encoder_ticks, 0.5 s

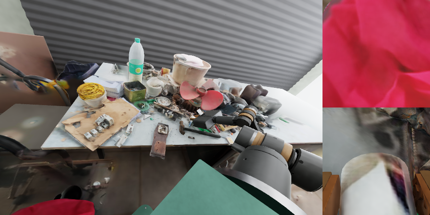R joints 93 -50 114 140 -150 84 12, 347 -591 64, 73 -18 -66, -6 -98 20, 29. L joints -84 -90 104 -102 18 46 -23, 470 419 -344, 58 0 -81, 4 -100 3, 72. Base. Head -42 45. Camera 178 -33 511, 49 -61 -63, -65 -73 20
3107,1473,3343,3643,339,3004,2190,29,1089,1019,3236,891,2252,2566,1788,72,0,0,2048,1566,2556

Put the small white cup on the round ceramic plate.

3095,1492,3376,3685,370,3039,2213,23,1089,1019,3236,891,2252,2566,1788,72,0,0,2048,1567,2555
